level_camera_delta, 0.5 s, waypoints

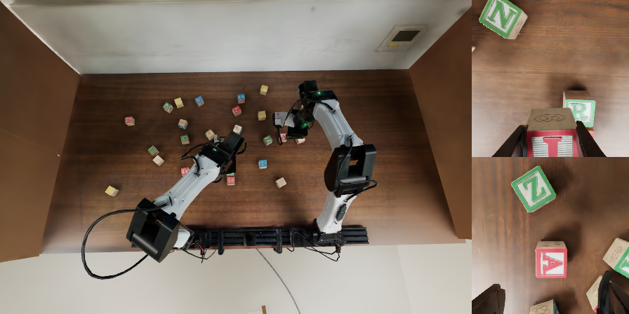R 210 845 375, -26 97 -1, 1 1 100, 62. L -52 835 227, -4 98 20, 100 3 7, 29. Camera 933, 0 95 30, 100 0 0

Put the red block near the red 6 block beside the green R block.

R501500500500500500501 L524496484505504499471
